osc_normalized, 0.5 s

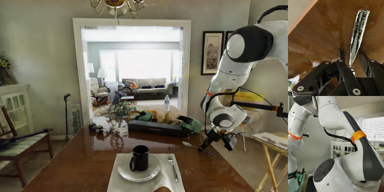R 399 -388 16, 51 -3 -86, 8 100 1, 33. Camera 197 445 514, 61 -77 -20, -78 -62 -1

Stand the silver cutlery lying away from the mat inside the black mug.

[-0.002, -0.001, 0.006, 0.000, 0.000, 0.000, 0.27]
